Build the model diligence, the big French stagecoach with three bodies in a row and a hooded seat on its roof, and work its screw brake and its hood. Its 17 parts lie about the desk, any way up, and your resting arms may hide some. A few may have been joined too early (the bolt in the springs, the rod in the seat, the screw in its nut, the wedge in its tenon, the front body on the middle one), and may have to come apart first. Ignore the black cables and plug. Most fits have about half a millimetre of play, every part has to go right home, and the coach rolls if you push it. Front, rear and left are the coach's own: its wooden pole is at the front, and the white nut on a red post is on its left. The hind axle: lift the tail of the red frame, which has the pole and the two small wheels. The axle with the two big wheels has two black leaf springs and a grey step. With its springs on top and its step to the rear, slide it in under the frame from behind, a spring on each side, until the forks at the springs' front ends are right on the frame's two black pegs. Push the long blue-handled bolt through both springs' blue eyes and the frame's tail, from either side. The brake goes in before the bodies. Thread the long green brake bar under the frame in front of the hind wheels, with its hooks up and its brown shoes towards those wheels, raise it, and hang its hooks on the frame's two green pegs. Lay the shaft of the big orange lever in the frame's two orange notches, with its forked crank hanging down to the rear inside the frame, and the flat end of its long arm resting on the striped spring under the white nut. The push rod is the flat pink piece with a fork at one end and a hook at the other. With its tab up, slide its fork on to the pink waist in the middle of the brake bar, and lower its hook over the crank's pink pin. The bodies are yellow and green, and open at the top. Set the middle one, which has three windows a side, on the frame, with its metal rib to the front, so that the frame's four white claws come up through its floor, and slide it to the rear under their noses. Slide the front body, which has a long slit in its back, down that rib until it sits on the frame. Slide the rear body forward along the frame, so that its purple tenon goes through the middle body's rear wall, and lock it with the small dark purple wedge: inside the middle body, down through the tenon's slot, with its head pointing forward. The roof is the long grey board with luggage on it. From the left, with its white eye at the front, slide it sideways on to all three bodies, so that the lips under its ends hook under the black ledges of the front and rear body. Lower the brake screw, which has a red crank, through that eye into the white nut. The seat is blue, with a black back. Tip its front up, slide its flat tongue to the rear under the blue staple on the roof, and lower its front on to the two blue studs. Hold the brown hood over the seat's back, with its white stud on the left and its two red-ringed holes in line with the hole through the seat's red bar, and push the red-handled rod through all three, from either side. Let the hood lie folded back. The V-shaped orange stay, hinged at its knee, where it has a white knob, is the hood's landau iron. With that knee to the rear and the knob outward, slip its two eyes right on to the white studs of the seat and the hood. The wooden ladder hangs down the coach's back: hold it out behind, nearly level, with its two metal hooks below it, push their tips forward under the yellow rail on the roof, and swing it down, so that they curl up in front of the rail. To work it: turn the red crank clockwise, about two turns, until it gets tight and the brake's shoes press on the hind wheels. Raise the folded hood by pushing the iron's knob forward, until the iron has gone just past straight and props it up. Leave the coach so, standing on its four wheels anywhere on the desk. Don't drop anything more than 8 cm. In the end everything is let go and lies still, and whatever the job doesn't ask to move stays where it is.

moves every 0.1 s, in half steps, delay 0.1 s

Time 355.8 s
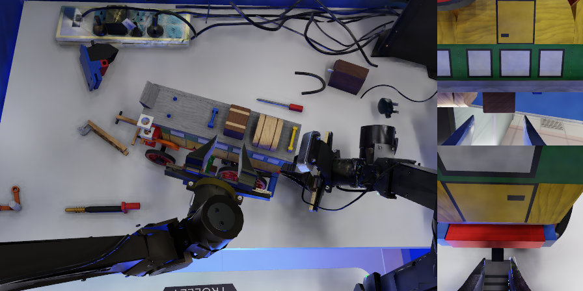C567 R548708324416549525528499596022 L518670322528526593404499529045

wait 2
L488508495494486495495
L474514491486472490495
L467518489483462486500
L463524491483460486500
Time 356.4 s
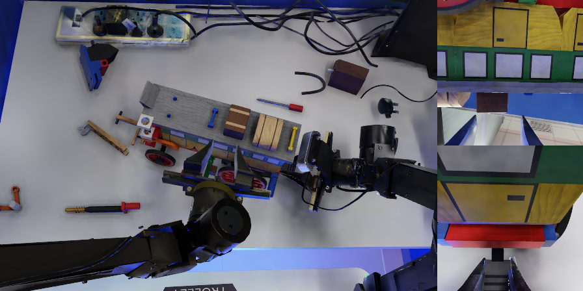C567 R548708324416549525528499596022 L515671321516530594401506515041

L460528487482460489500
L458528488482460489500
L458528488484460488500
L456530487484460488500
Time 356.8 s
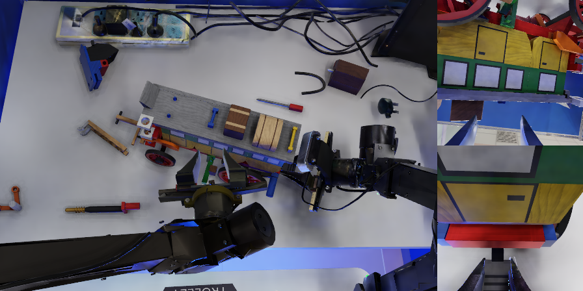C567 R548708324416549525528499596022 L509675319496541591402514489041

L455528485484460488500
L457526484484460488500
L457530484482460489500
L457532484480460490500
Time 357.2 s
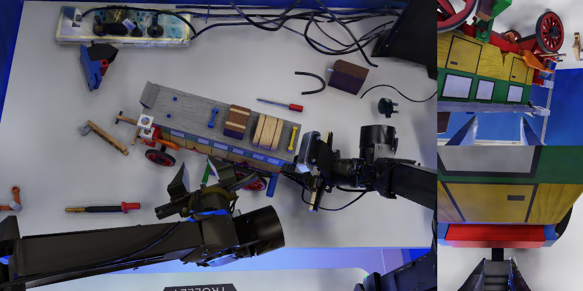C567 R548708324416549525528500596022 L503679316478550584409520464041

L457532484480460490500
L457532484482460489500
L457532484482460489500
L459532483480460490500
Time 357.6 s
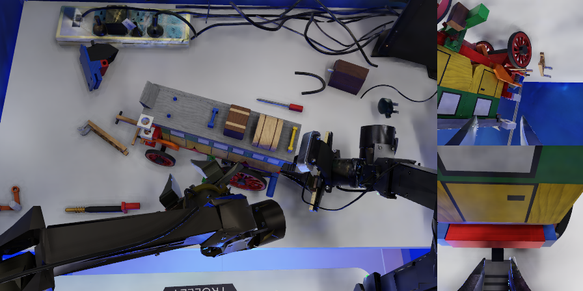C567 R548708324416549525528500596022 L496684314464561570423523441041

L461532483480460490500
L460534481480460490500
L460536479480460490500
L460536481481460491500
